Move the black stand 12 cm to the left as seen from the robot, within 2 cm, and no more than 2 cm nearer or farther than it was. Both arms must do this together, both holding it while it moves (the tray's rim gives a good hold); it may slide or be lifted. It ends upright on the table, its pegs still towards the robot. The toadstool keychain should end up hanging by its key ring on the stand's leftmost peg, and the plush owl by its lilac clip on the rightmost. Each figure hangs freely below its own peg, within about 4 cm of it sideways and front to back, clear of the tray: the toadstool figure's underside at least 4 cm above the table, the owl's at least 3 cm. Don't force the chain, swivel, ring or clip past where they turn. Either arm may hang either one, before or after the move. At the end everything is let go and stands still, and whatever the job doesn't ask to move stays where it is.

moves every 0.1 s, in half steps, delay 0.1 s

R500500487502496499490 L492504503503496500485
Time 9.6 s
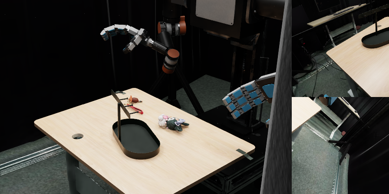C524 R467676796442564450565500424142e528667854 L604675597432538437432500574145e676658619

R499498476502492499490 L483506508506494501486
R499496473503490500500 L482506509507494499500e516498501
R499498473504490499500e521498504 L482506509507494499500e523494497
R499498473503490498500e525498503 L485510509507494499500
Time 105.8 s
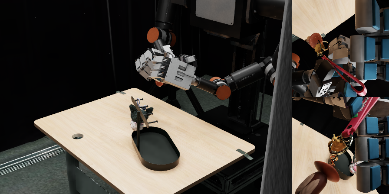C524 R522671696538547420591500542002e516666813 L522661693465539585408502461000e640662687

R499502506500500500522
R499502511500500500517
R493498518500500500513
R490494523500500500506
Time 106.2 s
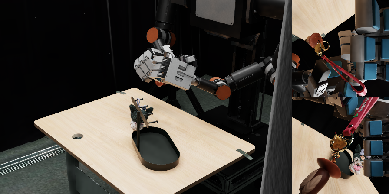C524 R521671698538547420590500543024e515666814 L522661693465539585408502461000e640662687

R490494520
R491494517502500499510
R489492519500500500510
R489492519500500500505
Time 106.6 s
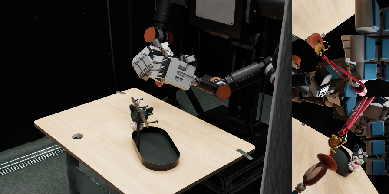C524 R519670703538547420590500543034e512667819 L522661693465539585408502461000e640662687

R491494517
R492494516
R493494513
R494496512500500500512
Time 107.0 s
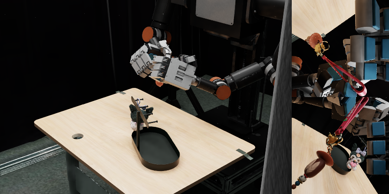C524 R517668706538547420590499543036e509667823 L522661693465539585408502461000e640662687

R494496512500500500512
R493496511500500500506
R495496509
R496496508
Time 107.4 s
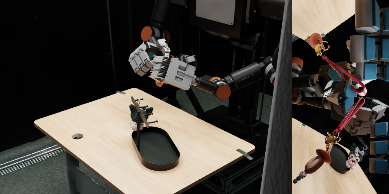C524 R516667708538547420590500543045e507667825 L522661693465539585408502461000e640662687

R496498508
R496498505
R496498505e488498501
R496498505
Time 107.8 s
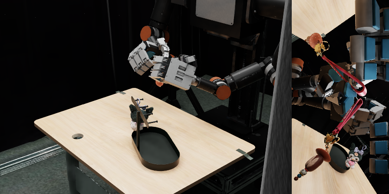C524 R515666710538547420590499543046e506667827 L522661693465539585408502461000e640662687

R498498504
R498498504
R498498504
R498498504
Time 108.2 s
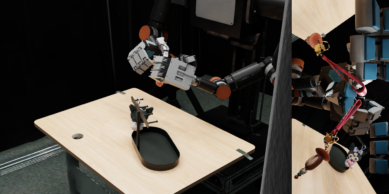C524 R515666711538547420590500543046e505667827 L522661693465539585408502461000e640662687

R498498504
R498498504
R498498504
R498498504
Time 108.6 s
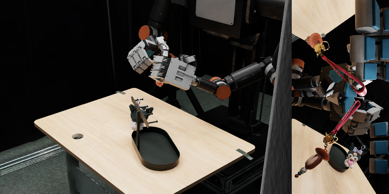C524 R515665712538547420590500543046e504667828 L522661693465539585408502461000e640662687

R498500504
R498500504
R498498504
R497498502
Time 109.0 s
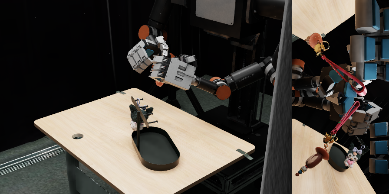C524 R514665712538547420590499543046e504667829 L522661693465539585408502461000e640662687

hold
hold
hold
hold
L504500489494500499500
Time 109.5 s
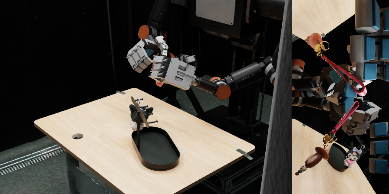C524 R514665713538547420590499543046e503667829 L522661693465539585408502461000e641662686

L510498480490500497500
L512498476490498497500
L512498476490498497500
L512498476490500497500
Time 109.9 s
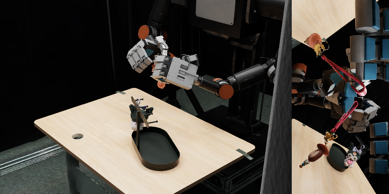C524 R514665713538547420590499543046e503667829 L524660689465545582408501460000e643664684

L513498475490500497500
L508498481493500498500
L508498484493500498500
L510498477492498499500
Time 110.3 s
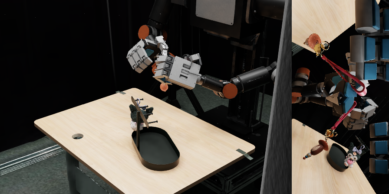C524 R514665713538547420590499543046e503667829 L526660684466550579408500460000e647666681

L510498474489498499500
L512498476490500497500
L512496476490500497500
L510498474490500497500
